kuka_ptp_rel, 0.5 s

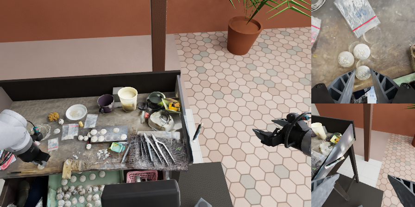R joints 12 35 -12 -119 67 34 31, 351 -404 200, 76 30 -58, 36 -93 -2, 82. L joints 136 43 -88 -92 -108 38 -16, 361 413 12, 0 0 -100, -34 -94 0, 26. Camera -37 -15 822, 64 -4 -77, -7 -100 -1

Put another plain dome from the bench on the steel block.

L: PTP_REL {A1 -5.71, A2 5.53, A3 -3.13, A4 -4.57, A5 -1.39, A6 4.25, A7 -1.31}
L: GRIP(15.4)
